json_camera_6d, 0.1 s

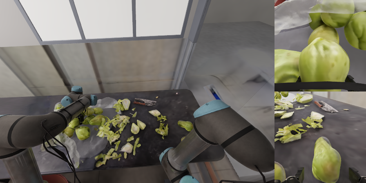R 463 291 979, -60 17 78, 61 -54 58, 87. L -503 259 1027, -16 90 40, -72 -38 58, 81. Camera 974, -1 -70 -71
{"right": {"position": [0.463, 0.291, 0.979], "rotation": [-0.525, -0.823, -0.217, 0.608, -0.540, 0.582], "gripper": 0.087}, "left": {"position": [-0.503, 0.259, 1.027], "rotation": [-0.677, 0.198, -0.709, -0.719, -0.383, 0.580], "gripper": 0.081}}

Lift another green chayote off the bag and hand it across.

{"right": {"position": [0.465, 0.280, 0.967], "rotation": [-0.529, -0.821, -0.216, 0.607, -0.543, 0.580], "gripper": 0.088}, "left": {"position": [-0.503, 0.258, 1.025], "rotation": [-0.677, 0.200, -0.708, -0.720, -0.382, 0.580], "gripper": 0.041}}
